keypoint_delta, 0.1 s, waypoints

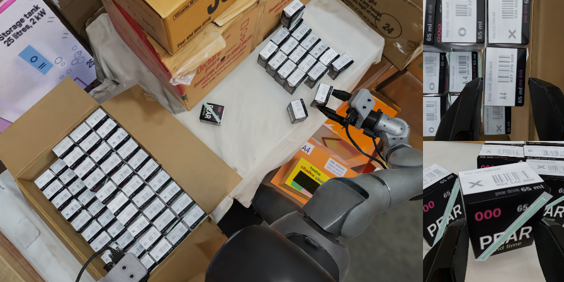R 287 795 260, -76 33 56, 59 0 81, 42. L -149 727 -134, 40 88 27, 70 -10 -71, 32. Camera 854, 0 98 19, 100 0 0

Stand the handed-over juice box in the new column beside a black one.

R488462490501489505493490495 L502466512505499501498498508
